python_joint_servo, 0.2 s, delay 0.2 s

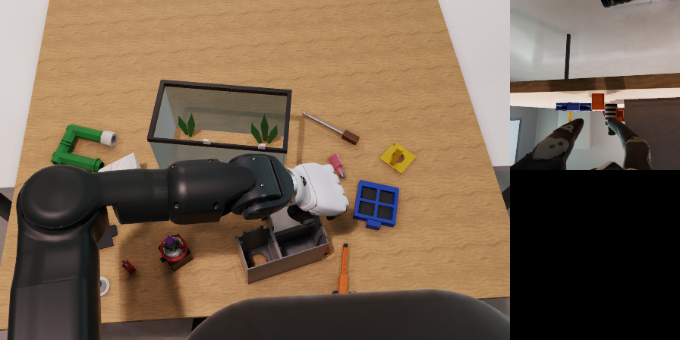R joints -16 -47 77 -43 -130 5 45, 284 -134 44, 85 -18 -50, 21 98 -1, 24, tips 11 95 173, 12 139 182, -3 97 122, -22 100 124, -41 101 123. L joints -87 22 -85 -1 8 9 -32, 390 -90 136, 0 1 -100, 28 -96 -1, 24, tips -10 97 175, -10 140 186, 4 98 123, 23 100 124, 41 103 123. Camera 109 34 886, 45 -2 -89, -5 -100 0
right.servo_j([-0.281, -0.819, 1.353, -0.758, -2.265, 0.086, 0.784])
right.gripper.move(0.024)
right.move_thumb(0.011, 0.095, 0.173)
right.move_index(0.012, 0.139, 0.182)
right.move_middle(-0.003, 0.097, 0.122)
right.move_ring(-0.022, 0.100, 0.124)
right.move_little(-0.041, 0.101, 0.123)
left.servo_j([-1.512, 0.387, -1.478, -0.024, 0.146, 0.154, -0.551])
left.gripper.move(0.024)
left.move_thumb(-0.010, 0.097, 0.175)
left.move_index(-0.010, 0.140, 0.186)
left.move_middle(0.004, 0.098, 0.123)
left.move_ring(0.023, 0.100, 0.124)
left.move_little(0.041, 0.103, 0.123)

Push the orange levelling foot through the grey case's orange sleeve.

right.servo_j([-0.287, -0.809, 1.341, -0.673, -2.241, 0.135, 0.724])
right.gripper.move(0.030)
right.move_thumb(0.011, 0.096, 0.173)
right.move_index(0.012, 0.138, 0.182)
left.servo_j([-1.472, 0.372, -1.502, -0.001, 0.185, 0.138, -0.520])
left.gripper.move(0.020)
